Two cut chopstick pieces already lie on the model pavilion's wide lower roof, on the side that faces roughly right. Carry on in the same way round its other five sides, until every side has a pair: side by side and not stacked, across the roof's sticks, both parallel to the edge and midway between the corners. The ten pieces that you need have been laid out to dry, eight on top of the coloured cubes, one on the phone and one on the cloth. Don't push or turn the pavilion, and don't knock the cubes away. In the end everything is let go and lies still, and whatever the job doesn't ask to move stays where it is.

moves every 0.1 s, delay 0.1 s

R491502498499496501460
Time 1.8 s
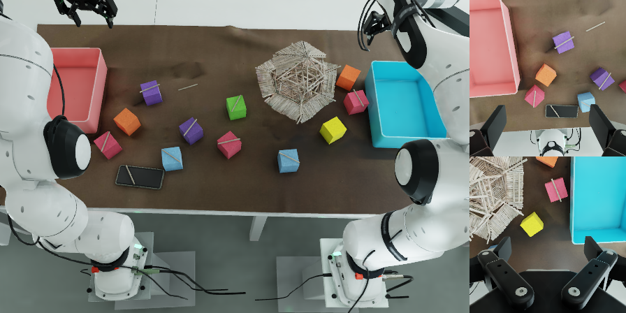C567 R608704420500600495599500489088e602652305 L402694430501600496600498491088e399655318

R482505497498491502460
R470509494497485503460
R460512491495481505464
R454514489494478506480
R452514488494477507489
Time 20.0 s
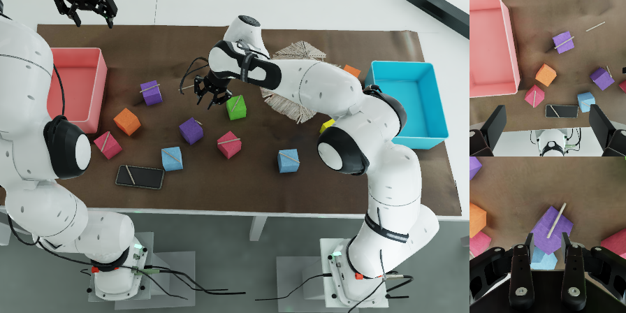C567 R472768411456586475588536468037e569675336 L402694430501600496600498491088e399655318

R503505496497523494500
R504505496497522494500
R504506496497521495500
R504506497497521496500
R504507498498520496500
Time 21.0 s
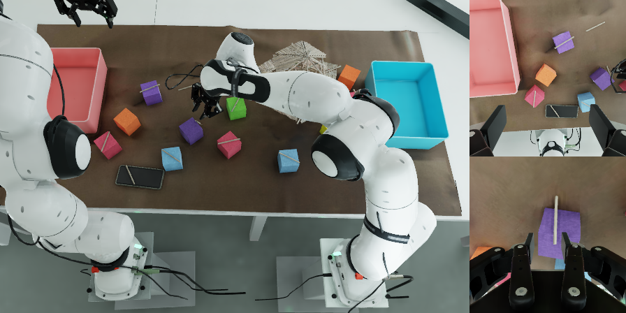C567 R467777407456588481564516425037e565675333 L402694430501600496600498491088e399655318

R505516503501509498500
R506515505502507499500
R506512506503505499500
R506510507504503500500
R506507506504502500500
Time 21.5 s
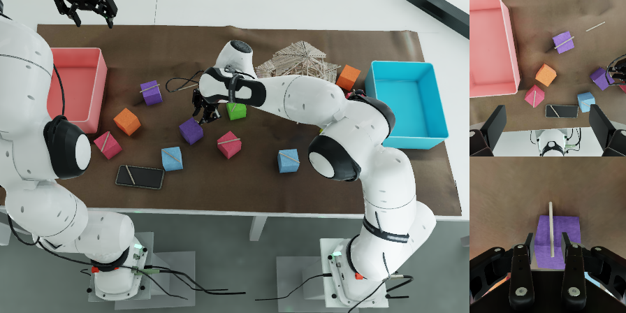C567 R466783406456588482557512419037e564676333 L402694430501600496600498491088e399655318

R506506506504502500500
R506507506505501500500
R506508506505501500500
R506506506505501500500
R506504505505501500500
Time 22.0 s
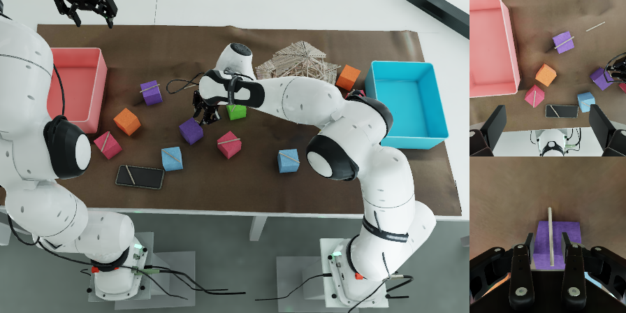C567 R466786406456588482556512418037e563677334 L402694430501600496600498491088e399655318

R506501506505500500500
R507499505505500500500
R507499506505500501500
R507499506505500501500
R507499504504500500500
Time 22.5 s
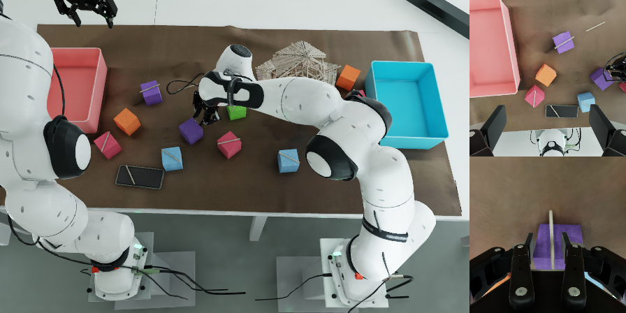C567 R467787407456588484556513418037e563677334 L402694430501600496600498491088e399655318

R506498501
R504495498
R503494497
R502495497
R502497499
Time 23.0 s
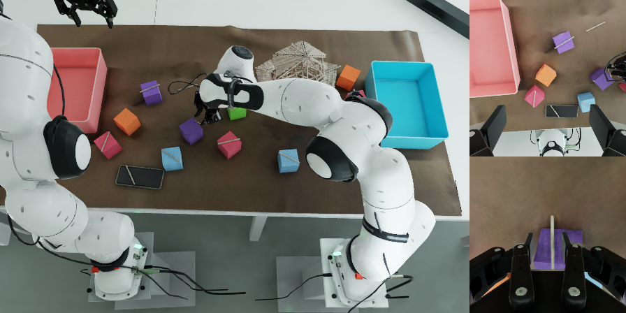C567 R468786407456589486556515418037e563677333 L402694430501600496600498491088e399655318

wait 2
R499502500
R499502500
R499501501
R499501501
R498501501
R498501501
R498501501
R498501501
R499506501
R499510501
R499511502
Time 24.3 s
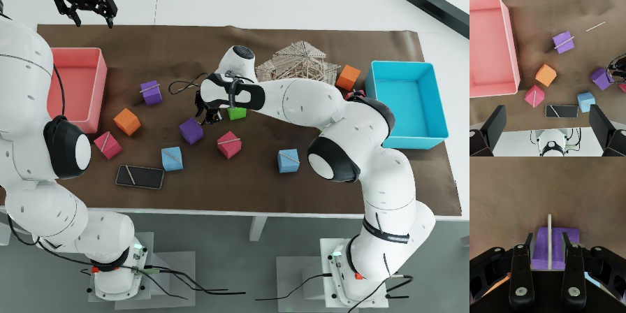C567 R468786407456589486556515418037e563676333 L402694430501600496600498491088e399655318

R499513502
R499514502
R499513502
R498512502
R498512502
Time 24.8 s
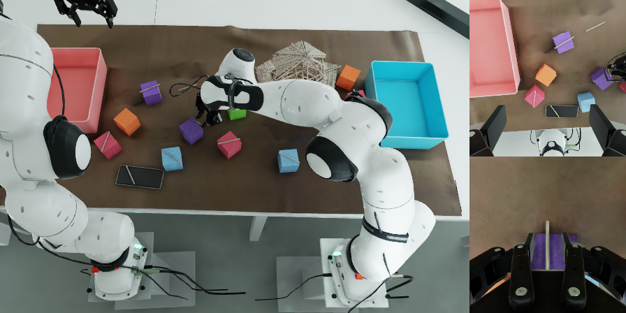C567 R469790407457589486556515418037e563677334 L402694430501600496600498491088e399655318

R498509502
R497507502
R497504501
R497503501
R497502501
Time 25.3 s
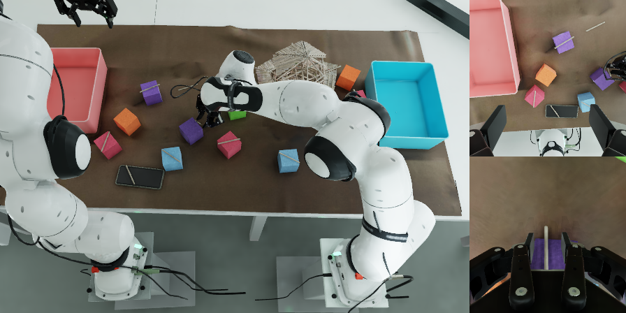C567 R469792407457589486556515418037e562678334 L402694430501600496600498491088e399655318

R497502501
R497502501
R498502502
R499502502
R500501502
R499500502
